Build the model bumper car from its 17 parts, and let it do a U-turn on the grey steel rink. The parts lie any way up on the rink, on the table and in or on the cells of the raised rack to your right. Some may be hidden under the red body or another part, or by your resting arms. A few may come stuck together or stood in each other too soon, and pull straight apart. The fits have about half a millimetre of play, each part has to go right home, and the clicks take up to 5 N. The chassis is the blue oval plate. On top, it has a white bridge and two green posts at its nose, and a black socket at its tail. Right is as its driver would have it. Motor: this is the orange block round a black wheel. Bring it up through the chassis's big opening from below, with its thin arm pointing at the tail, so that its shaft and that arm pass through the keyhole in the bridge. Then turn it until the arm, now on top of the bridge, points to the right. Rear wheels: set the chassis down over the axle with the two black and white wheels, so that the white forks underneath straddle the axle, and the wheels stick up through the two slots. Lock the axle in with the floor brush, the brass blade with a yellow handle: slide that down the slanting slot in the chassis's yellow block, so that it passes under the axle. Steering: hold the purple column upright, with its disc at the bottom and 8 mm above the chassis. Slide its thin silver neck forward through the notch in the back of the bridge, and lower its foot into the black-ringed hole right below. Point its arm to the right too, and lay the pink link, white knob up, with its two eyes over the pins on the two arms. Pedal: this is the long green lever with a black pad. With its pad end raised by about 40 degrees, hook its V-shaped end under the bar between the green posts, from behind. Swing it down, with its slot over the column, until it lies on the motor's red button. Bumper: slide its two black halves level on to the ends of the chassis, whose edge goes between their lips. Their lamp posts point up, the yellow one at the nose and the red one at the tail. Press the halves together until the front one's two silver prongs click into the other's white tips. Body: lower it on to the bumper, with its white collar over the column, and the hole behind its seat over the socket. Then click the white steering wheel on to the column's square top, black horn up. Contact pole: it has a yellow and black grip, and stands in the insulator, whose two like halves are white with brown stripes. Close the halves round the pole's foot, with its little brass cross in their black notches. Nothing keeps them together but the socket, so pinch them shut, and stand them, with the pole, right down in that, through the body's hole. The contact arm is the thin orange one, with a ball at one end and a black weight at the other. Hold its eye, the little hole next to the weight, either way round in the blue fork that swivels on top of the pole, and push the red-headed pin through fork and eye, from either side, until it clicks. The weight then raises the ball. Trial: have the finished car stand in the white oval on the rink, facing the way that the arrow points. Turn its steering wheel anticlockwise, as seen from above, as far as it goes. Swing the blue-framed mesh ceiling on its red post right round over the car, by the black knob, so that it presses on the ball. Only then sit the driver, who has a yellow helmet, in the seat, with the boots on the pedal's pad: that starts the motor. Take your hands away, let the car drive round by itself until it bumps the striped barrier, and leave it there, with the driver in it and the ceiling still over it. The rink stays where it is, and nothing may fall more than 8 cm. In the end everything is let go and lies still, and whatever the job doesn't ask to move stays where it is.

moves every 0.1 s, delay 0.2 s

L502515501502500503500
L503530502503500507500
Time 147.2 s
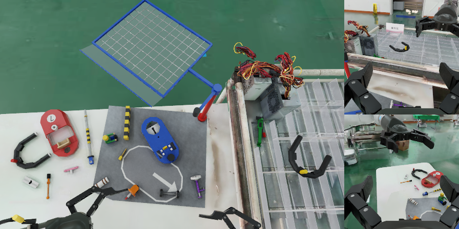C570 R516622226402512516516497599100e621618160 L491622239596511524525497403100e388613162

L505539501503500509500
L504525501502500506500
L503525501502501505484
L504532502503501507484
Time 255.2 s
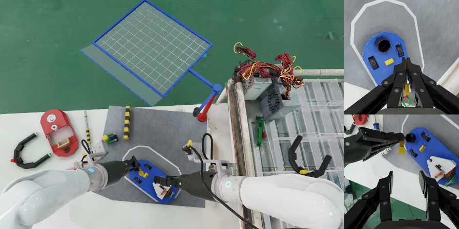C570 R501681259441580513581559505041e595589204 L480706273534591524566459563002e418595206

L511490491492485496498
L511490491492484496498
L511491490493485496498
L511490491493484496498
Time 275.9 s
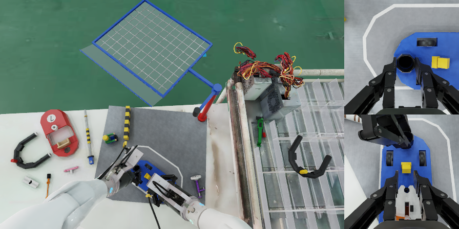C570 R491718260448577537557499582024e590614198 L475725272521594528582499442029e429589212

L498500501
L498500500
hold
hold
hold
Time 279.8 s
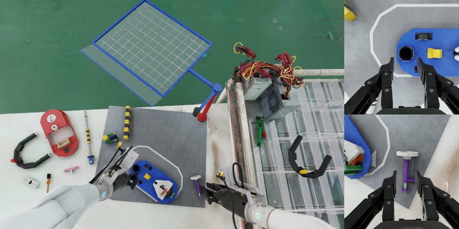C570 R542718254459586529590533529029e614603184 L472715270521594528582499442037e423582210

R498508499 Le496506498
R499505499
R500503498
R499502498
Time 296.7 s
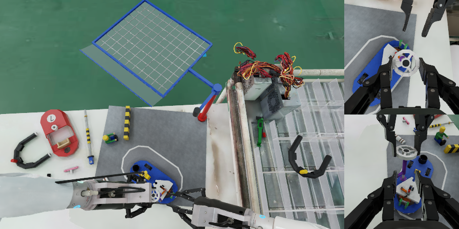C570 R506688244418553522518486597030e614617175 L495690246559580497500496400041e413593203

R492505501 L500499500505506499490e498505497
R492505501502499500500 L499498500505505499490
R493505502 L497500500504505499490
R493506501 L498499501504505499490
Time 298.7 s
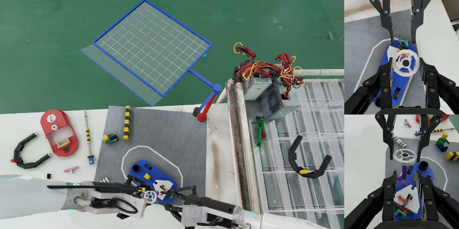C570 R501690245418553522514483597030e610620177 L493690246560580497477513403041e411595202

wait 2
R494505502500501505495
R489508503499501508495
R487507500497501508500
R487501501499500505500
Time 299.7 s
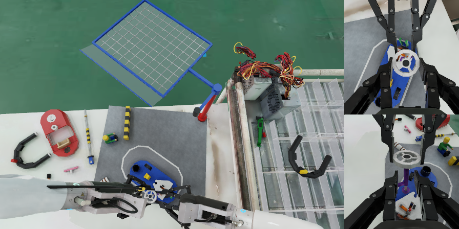C570 R496694246414546522516484597026e604626178 L493690246560580497478513403041e411595202

R495502502
R496501501
R496501501
R496502501
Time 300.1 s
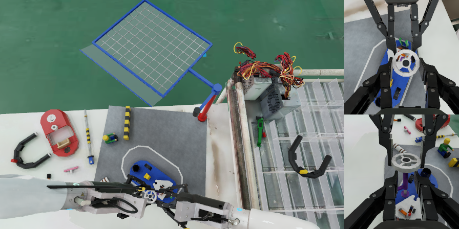C570 R494695247414546522516484597026e602627179 L493690246560580497478513403041e411595202

R497501500499500501475
R499500500500500501475
R499498500500500501486
R499497500500500501493
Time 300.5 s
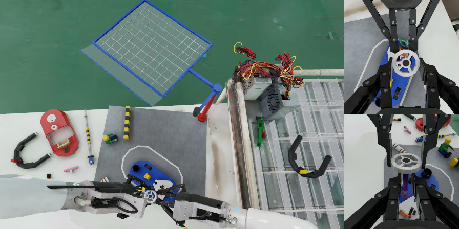C570 R493696247414546522516485597008e601628179 L493690246560580497478513403041e411595202

R499497500500500501493
R499497500500500500493
R499498500
R499498500
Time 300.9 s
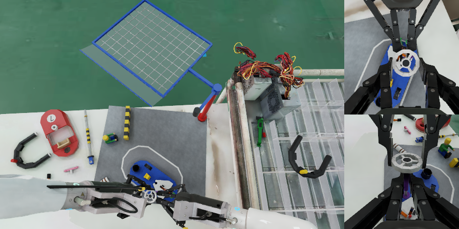C570 R493696247414546522517485597008e601628179 L493690246560580497478513403041e411595202

R499498500
R499498500
R499498500
R499498500
R500498500
R500498500
R500498500
R500498500
R499498500
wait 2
R500501500 L499497499
R501504501 L498495499
R502507501 L498493499
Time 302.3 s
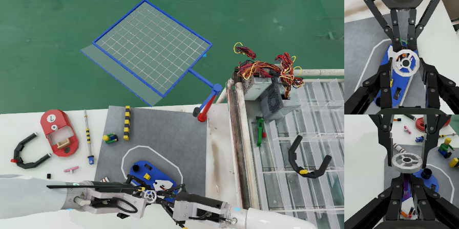C570 R493696247414546522516484597008e601628179 L492690246560580497478513403041e411595202

R503509501 L498492499
R502508501 L498492499
R501508500 L499491499
R501505500 L500494499
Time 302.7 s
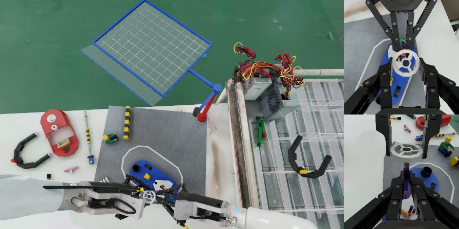C570 R494699247414546522516484597008e600629179 L491688246560580497478513403041e410593202

R500502500 L500497500
hold
hold
hold
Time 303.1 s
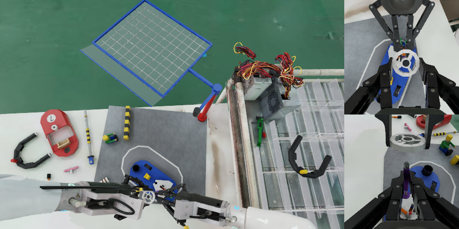C570 R494700247414546522516485597008e599629180 L491686246560580497478513403041e410591202

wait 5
L490497494499500505490
L480495488497500510490
L478509487498501510490
L479525488499501507490
L480532487499500506490
L482532489499500505490
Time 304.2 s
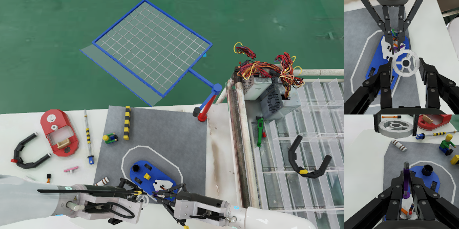C570 R494700247414546522516485597008e599629180 L484689241550586495476508403041e409589201

L484533491499500504490
L484533491499500504490
L485533492499500505490
L486534493499500505490
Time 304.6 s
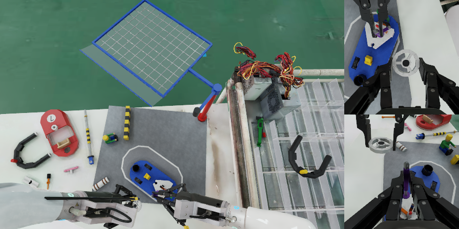C570 R494700247414546522516485597008e599629180 L478701237545589494476505403041e408593200

L489532493499500504490
L492533493499500504490
L493534495500500505490
L494532495499500505490
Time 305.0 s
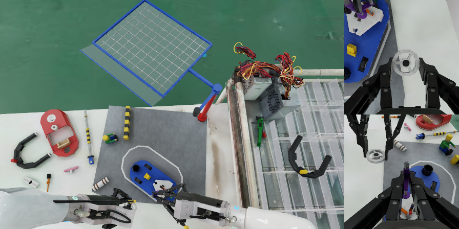C570 R494700247414546522516485597008e599629180 L473714235540591493477503403041e409598199

L496522496
L499518498
L499518499
L499517499500500501490
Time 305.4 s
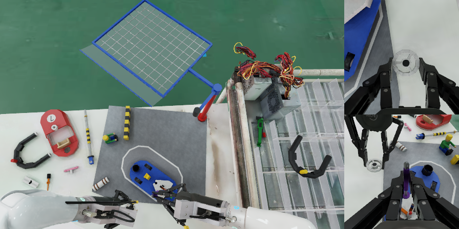C570 R494700247414546522516485597008e599629180 L471723234536593492477501403041e412603200

L500513500
L500511500500501501490
L500507499
L501506499
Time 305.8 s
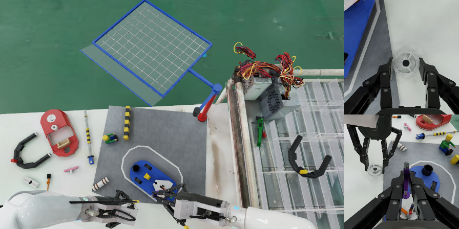C570 R494700247414546522516485597008e599629180 L471728234535593492477501403041e414606200

L500508498
L500510498
L500509499
L501506500
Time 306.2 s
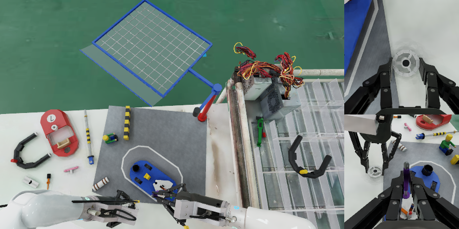C570 R494700247414546522516485597008e599629180 L470731234535593492476501403041e415607200

L502503500
L502501500
hold
hold
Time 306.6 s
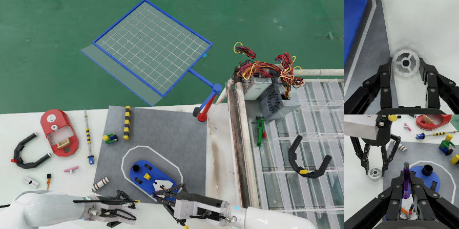C570 R494700247414546522516485597008e599629180 L471732234535593492476501403041e416608200

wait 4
L501501500500500500514
L500501499500500500514
L500501499500500500512
hold
L498500501
L498500501
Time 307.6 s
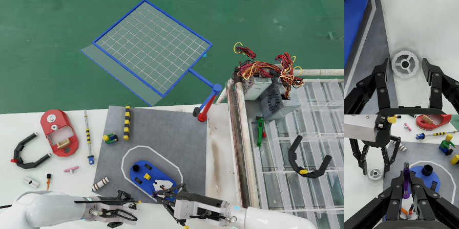C570 R494700247414546522516485597008e599629180 L471733234535593492476501403053e416608200

L498500500
L496493501
L494486501
L489477503
L487472502
R499495503499508502493 L491480509502492499500
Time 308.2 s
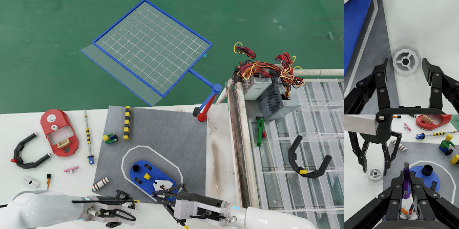C570 R494700247414546522516485597008e600630178 L470728234535593492476501403053e413606199

R499489507499516503493 L497491514504484498500
R502492507499518502493 L497497516505483497500
R503495511500518502493 L496498516505483496500
R500498511501516505493 L496497516505482496500
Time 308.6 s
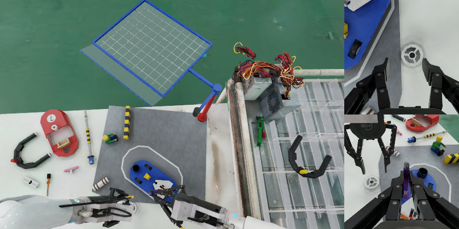C570 R492696250417543536534488593008e604632169 L469722239539592502494505400053e405602195

R499501510501515507493 L497497516505483495500
R497503511500516509493 L497497516504484495500
R495502511501516510493 L497497516504483494500
R496506510501518508493 L499496517504483493500
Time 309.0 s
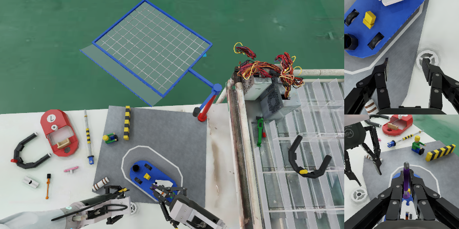C570 R492695255424535555555490583008e602639155 L469721245543589518520510403053e398603187

R496508510500519507493 L497498515504483492500
R495510508499518506493 L497497517504484492500
R496512508498518505493 L497497516503485491500
R497514505497515503493 L499496517503485490500
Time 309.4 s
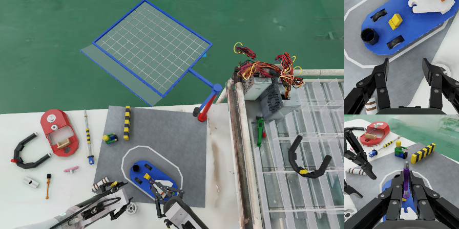C570 R491698260438527574575495565008e585651139 L469720252546582533545510411053e393605180

R497514504497513503493 L498496517503484489500
R499513503499507501493 L498496516503485489500
R496513499 L498496516503484489500
R498506501 L497498516503484490500
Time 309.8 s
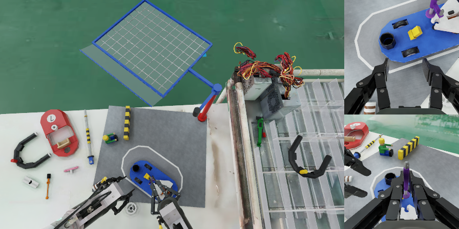C570 R491705261451529582586498551008e567656129 L471718259550573547564505423053e392610173

R499500502 L498499513503488493500e502514488
R497496501 L500499509502491495500
R497497500 L500501508502494498500
R497497500 L501503507501496500500
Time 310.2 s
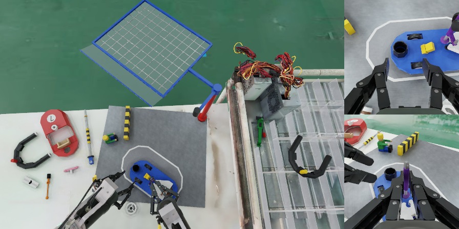C570 R492707262452529583586499551008e564656128 L470717264549565558577498437053e393616168

R497497500 L503504506500497501500
R497497500 L502505505500497502500e515531479
R498498500 L502506503501498502500e514525484
L502505501
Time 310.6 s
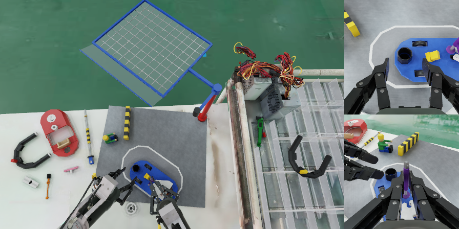C570 R491707262451528582586499551008e564656128 L471718267547564561581498441053e395623164

L501502501
L498501501
hold
hold
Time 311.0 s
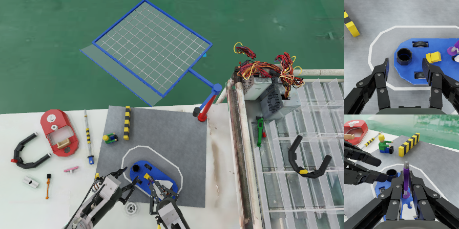C570 R491707262451528582586499551008e564656128 L471719268546564562581499441053e398628161

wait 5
L502506503499500501489
L504510505499499501489
L506508505500500501492
L505506504
L504505505
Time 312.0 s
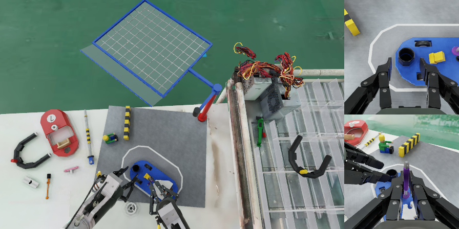C570 R491707262451528582586499551008e564656128 L472722269545565562581499442043e400629162

L506503507
L505503506
L504503504
L503502504
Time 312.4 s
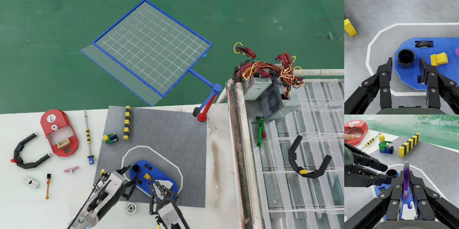C570 R491707262451528582586499551008e564656128 L473724271545565561581500441043e402630164

L504502503
L504501504
L503500502500500499460
L502499502500499499460
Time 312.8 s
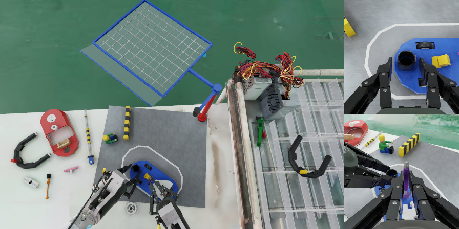C570 R491707262451528582586499551008e564656128 L474725272544565561581500441043e403631165

L500499501500499500469e502503497
L501499500501500500472
L502499500500501500472
L501499500500500500472
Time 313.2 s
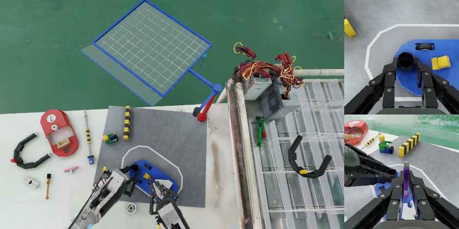C570 R491707262451528582586499551008e564656128 L475725272544565562581500442029e404631166

hold
hold
L502500500
hold
